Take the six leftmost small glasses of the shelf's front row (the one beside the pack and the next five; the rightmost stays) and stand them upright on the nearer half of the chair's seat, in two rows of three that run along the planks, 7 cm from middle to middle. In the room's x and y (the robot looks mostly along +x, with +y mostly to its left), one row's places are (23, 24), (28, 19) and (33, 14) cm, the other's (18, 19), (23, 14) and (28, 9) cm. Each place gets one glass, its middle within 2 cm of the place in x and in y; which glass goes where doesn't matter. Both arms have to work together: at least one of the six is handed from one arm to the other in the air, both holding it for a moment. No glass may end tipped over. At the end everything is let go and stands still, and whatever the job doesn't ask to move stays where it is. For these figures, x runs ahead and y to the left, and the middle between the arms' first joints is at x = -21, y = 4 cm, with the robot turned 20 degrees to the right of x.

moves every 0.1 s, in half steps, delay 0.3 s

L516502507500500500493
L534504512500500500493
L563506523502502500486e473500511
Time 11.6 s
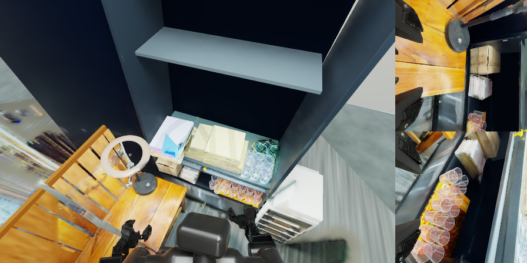C551 R566808354490559580599500513083e575759220 L427809333525558577595499470082e430741207

L583510528502502498486e465506518
L609514531500506498486
L620516537500504498486
L626510546502504498489
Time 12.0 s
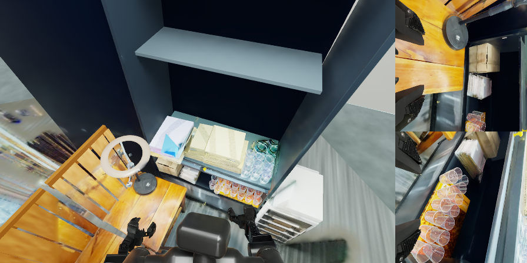C551 R566808354490559580599500513083e575759220 L437811337524558578596501470070e429743209

L624510546502504496493e498548554
L624510546504504496500e495548560
L624516542502506498500
L624516542
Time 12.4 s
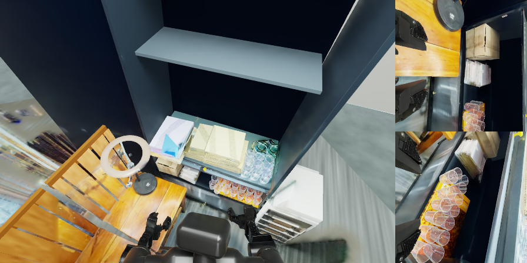C551 R566808354490559580599500513083e575759220 L460814346525557578595500470056e430750217

L622512545
L622512547502504498500e531546577
L622512547e526542583
L620512547502506500500
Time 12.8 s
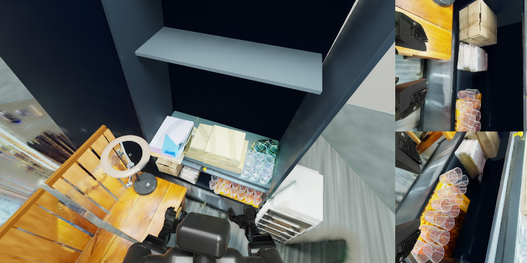C551 R566808354490559580599500513083e575759220 L484818354526557578595500468055e435760229

L624512548502506498500
L620514549
L616514551e550518588
L604512549504502498500e538512590
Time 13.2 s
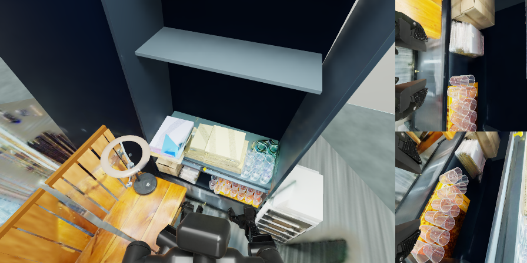C551 R566808354490559580599500513083e575759220 L508822363529556578594500465055e444768244

L592510548504504500500
L572510537
L559504535
L535506528502502500500
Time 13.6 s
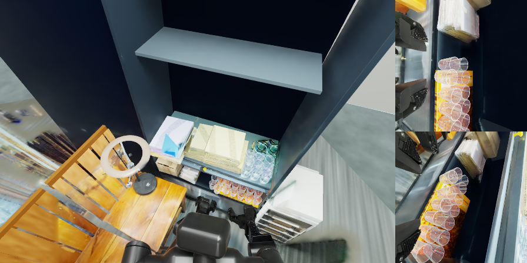C551 R566808354490559580599500513083e575759220 L528826373529555578594501465055e454770260

L521504521
L508504510e491498526
L504500504e491500516
hold
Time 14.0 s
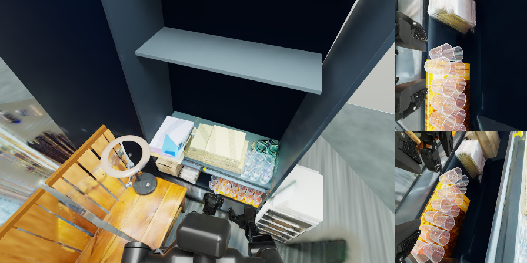C551 R566808354490559580599500513083e575759220 L536827378530555578593500464055e457770270

hold
hold
hold
hold
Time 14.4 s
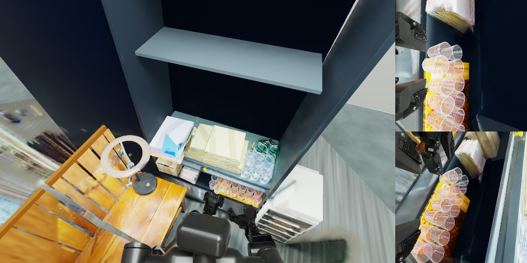C551 R566808354490559580599500513083e575759220 L537827379530555578593500464055e457770273

hold
L502516504
L504534506
L513554519500504500500e506492544
L523562531e509484578
L518544543
L516524545
L522502543
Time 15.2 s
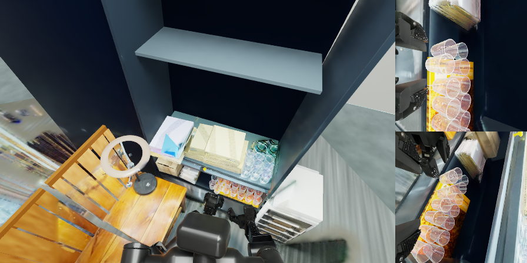C551 R566808354490559580599500513083e575759220 L539837382531555578593499463055e458768280

L522494539
L517494527
L513494519
L510496506502504500493
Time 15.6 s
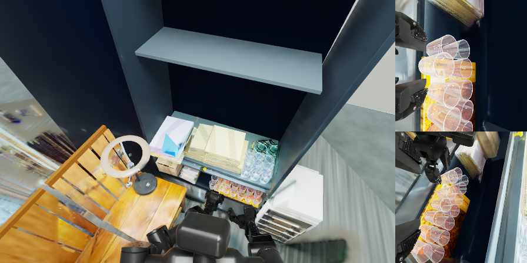C551 R566808354490559580599500513083e575759220 L541841390531555578593499464055e460763295

L508494504502504502493e502500500
L506498498500502500486e502504492
L504500498500500498486
L506500496500500498486
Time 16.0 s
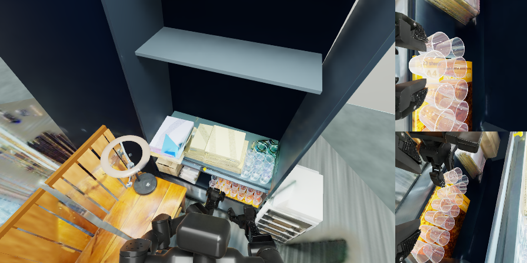C551 R566808354490559580599500513083e575759220 L542840393531554578592501462051e462759303

L504500496500500500486
L504500496500500500493
L504500498500502500493
L502500498500500500493
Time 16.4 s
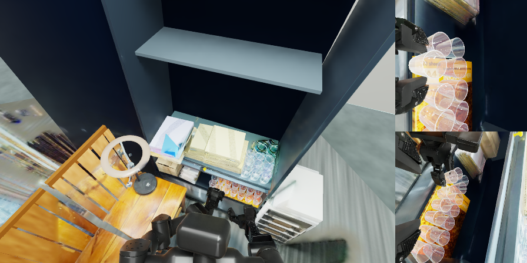C551 R566808354490559580599500513083e575759220 L542840393532554578593500462045e462759303

hold
hold
hold
hold
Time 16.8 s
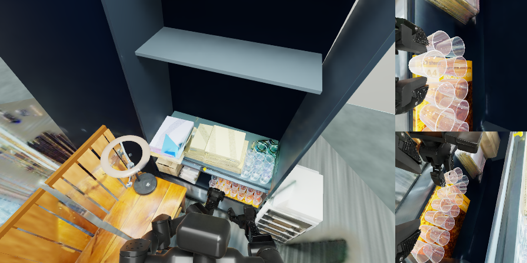C551 R566808354490559580599500513083e575759220 L543840392532554578593501462045e461759303

hold
L494492490
L491486478
L474480463
L462476452
L432472449
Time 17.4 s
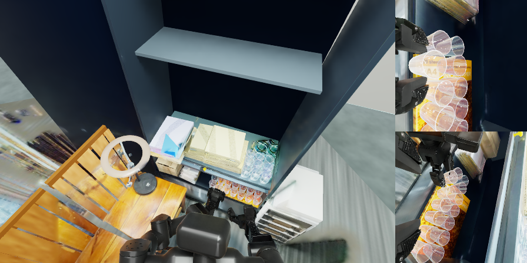C551 R566808354490559580599500513083e575759220 L543838390532554578593500462045e457759302

L410470450
L381476465498498500490
L375478474498496500490
L370482486e394480455
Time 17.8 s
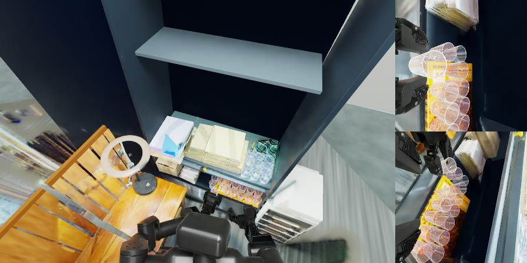C551 R566808354490559580599500513083e575759220 L530832380532554578593500462045e439760299

L370486494502496500490e402476450
L364492502502494500490
L366496506500494500490
L365498510
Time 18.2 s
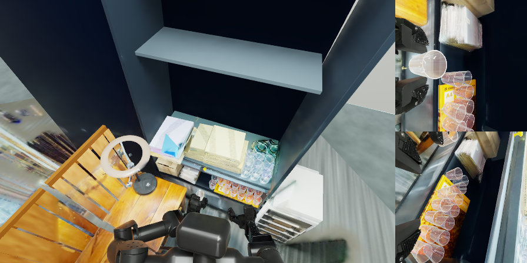C551 R566808354490559580599500513083e575759220 L505829376530555578593500464045e416755293

L365502514500496500490
L365510518502494502490e450468462
L367516518502494502490e462474462
L377524517
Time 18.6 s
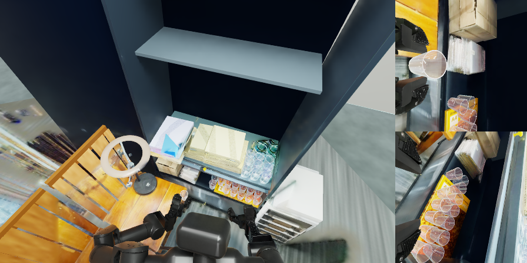C551 R566808354490559580599500513083e575759220 L478829378529555578594499466045e401748286

L387528519500496502490
L411532518
L427534517502496502490
L451534512
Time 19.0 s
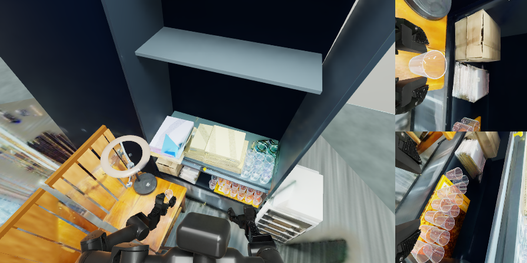C551 R566808354490559580599500513083e575759220 L455834381527555579595499468045e395744281

L476532509
L492526506
L496520504
L500510502
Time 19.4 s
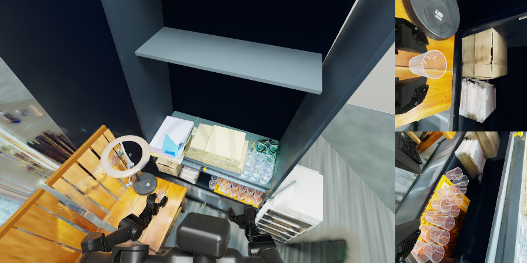C551 R566808354490559580599500513083e575759220 L444841383525555580595500470045e396745281

hold
hold
hold
L498500500498500500517
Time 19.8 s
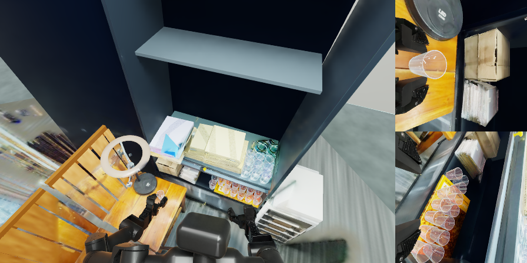C551 R566808354490559580599500513083e575759220 L444844384525554580595500470045e398747281

L498500500498500500518
L497486488500500500514
L491472478502500500506
L482460457
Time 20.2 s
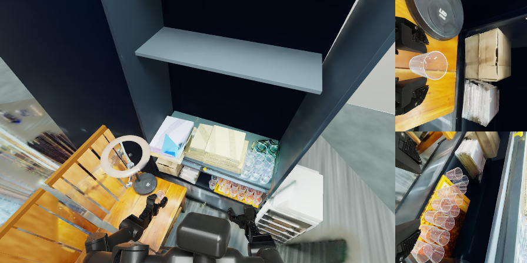C551 R566808354490559580599500513083e575759220 L444844383525555580595500470055e397746281

L481452443
L516452451498504500494
L556454464498506500493
L599462488500510498495
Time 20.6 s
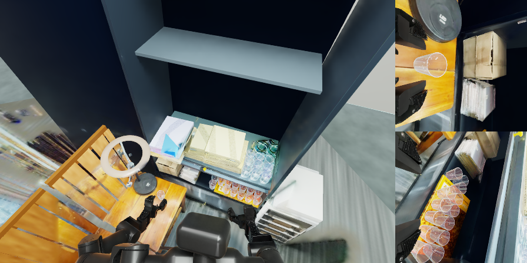C551 R566808354490559580599500513083e575759220 L441836376525554580595500470061e392741278

L616474503500512500500
L629480516500512498500
L631484520502510498500e547552516
L627488524502510498500e555556516
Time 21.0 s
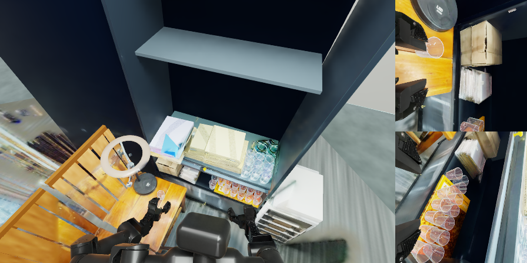C551 R566808354490559580599500513083e575759220 L457830372529555578594501465055e391740278

L625490524500510498500
L621494529500510500500
L623492533502510498500
L623498533502510498500
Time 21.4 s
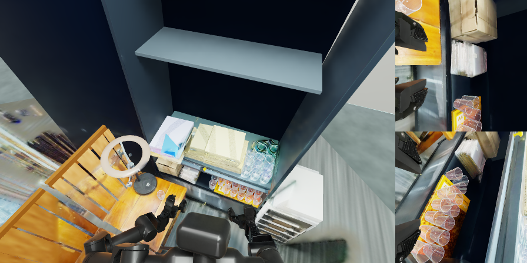C551 R566808354490559580599500513083e575759220 L483829375535555575591500458055e402749283

L621500533502510500500e591540532
L609500533500510500500e587534526
L595500534500506498500
L569502533502504500500
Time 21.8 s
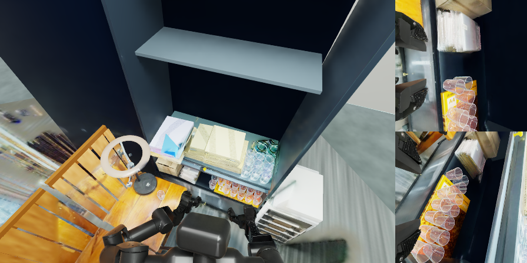C551 R566808354490559580599500513083e575759220 L508829381541555573587501451055e417757290

L557502529502504500500
L537504522
L523502517500504500500
L510500510
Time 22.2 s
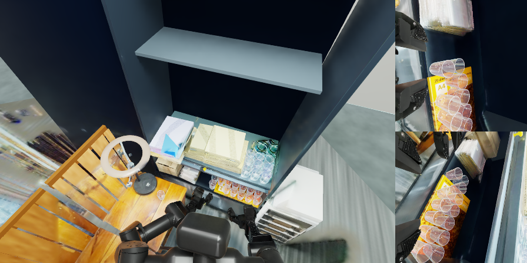C551 R566808354490559580599500513083e575759220 L524831387544554571585500448055e430761295

L502496506
L502496502
L502496502
L502496502
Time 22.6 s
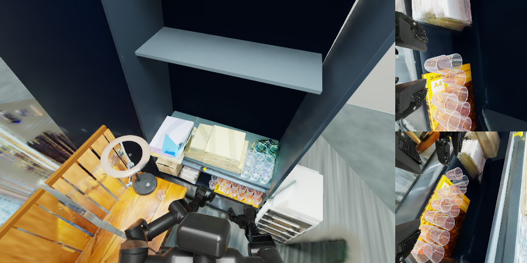C551 R566808354490559580599500513083e575759220 L527831389545555571584500446055e434761297

L502496502
hold
hold
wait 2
L502516504
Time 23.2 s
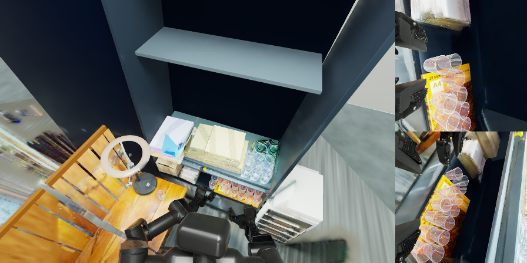C551 R566808354490559580599500513083e575759220 L527831390545554571584500446055e436761298

L506532508
L513552521
L521562533
L522546539
L520526539
L520506539
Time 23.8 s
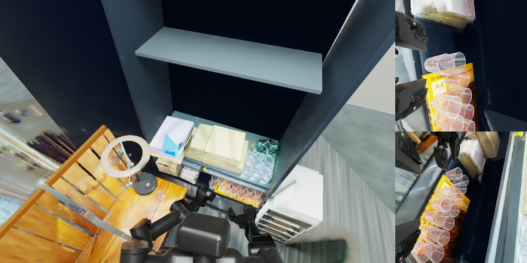C551 R566808354490559580599500513083e575759220 L530840393546554570584499446055e444761299

L518500537
L511498529
L505498518
L500500510500498502493
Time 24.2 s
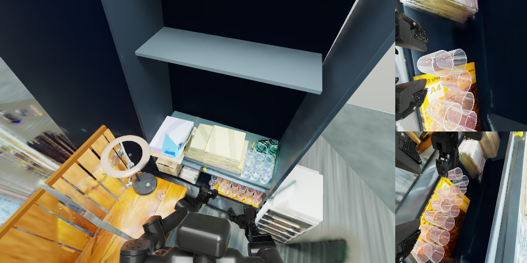C551 R566808354490559580599500513083e575759220 L534844400546555570584500446055e456759303

L500498504500498500493
L500498502500498500486
L498498502500498500486
L498500502500500500486
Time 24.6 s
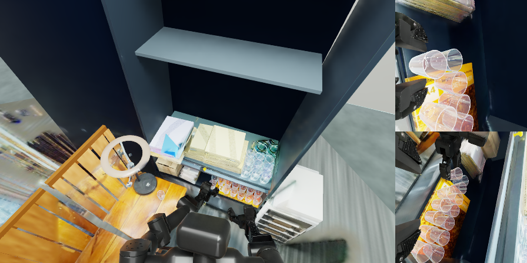C551 R566808354490559580599500513083e575759220 L535844402545555570584500446051e460758305

L498500502500500500486
L496500502500500500493
L498500500500500500493
L500500500500500500493
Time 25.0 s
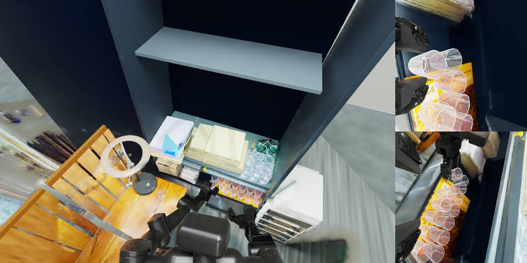C551 R566808354490559580599500513083e575759220 L535843402545555571584500446046e460758305

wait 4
L492494490
L485486479
Re532494501 L470480463
Re544492502 L462476448
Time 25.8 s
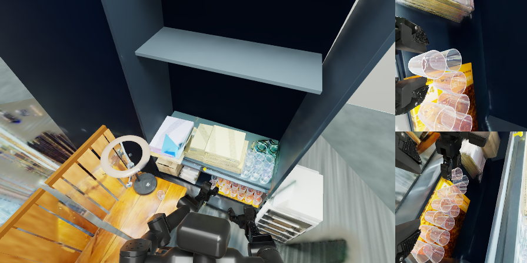C551 R566808354490559580599500513083e576759220 L535842402545555571584500446046e457758304

L437474439500498500490
R498502498 L417472434500496500490
L397476435498492500490
Re544490504 L387476441498490498490
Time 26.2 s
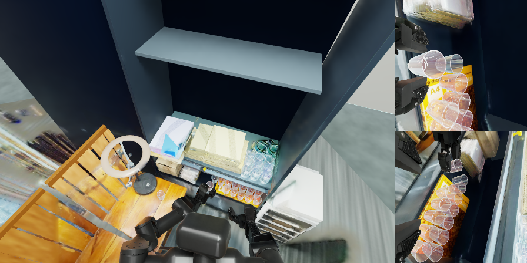C551 R566808354490559580599499513083e580758221 L526837394544554572585501447046e440760298

R492506506502506500493e536494508 L380480447500490500490
R487514511504510498493 L376484450500490500490
R467522523508518500486 L378488457498490500490
R463526532512526499486 L374492460498490500490e425464435
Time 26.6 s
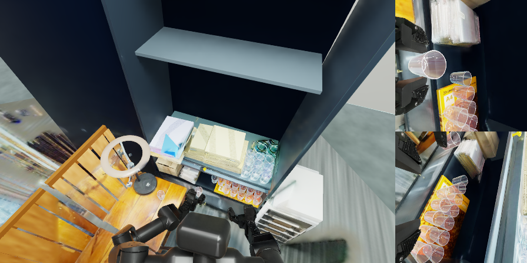C551 R566809354492558581599499511082e580758221 L503832382539554574588501453046e417758287

R448536538514530501486e462526536 L371496464500490500490e435464433
R448544544514534501486e464530550 L369502464500488500490
R448548548514534501489 L369510468500488500490
R452548550516536501492 L371514470498490500490
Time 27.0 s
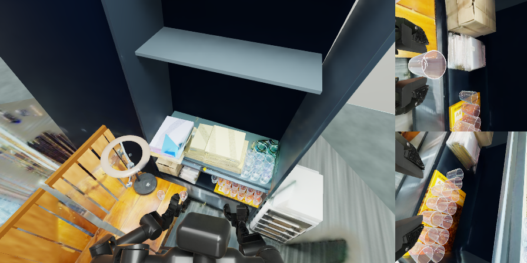C551 R560813361508551586600497492066e571762226 L477829375534554577591500459046e401750276

R468548545512534501500e470528589 L379524475498490502490
R480546541510530500500e502526600 L391528481500490502490
R494532538508522496500 L415536484498492500490e497498474
R503530532506518498500 L428542489e507510478
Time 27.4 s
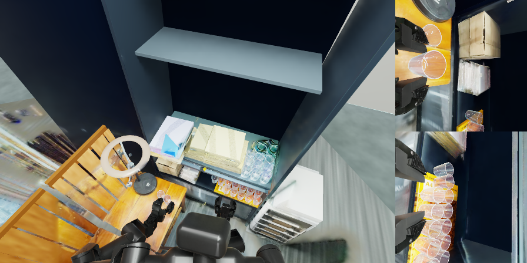C551 R551821371531541586594499467055e561767239 L451831370528554579594501466046e392743268

R515522519504516500500e513506561 L454538496
R517516513500512500500e518504545 L474536501
R518512503500506498500 L492528502
R518508497 L500522502
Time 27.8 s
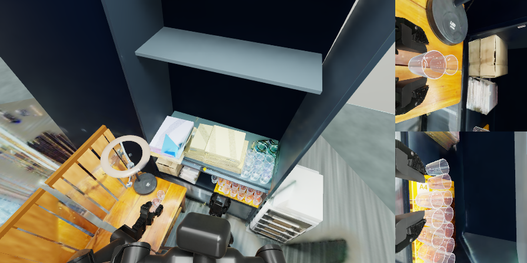C551 R548825378542534584590501456055e560770253 L437839368525555580595500470046e391742265

R520510493496506500500e526500511 L504512502
R520510493496506500500e526500511 L504504500
R516504499
R518508495 L504502498
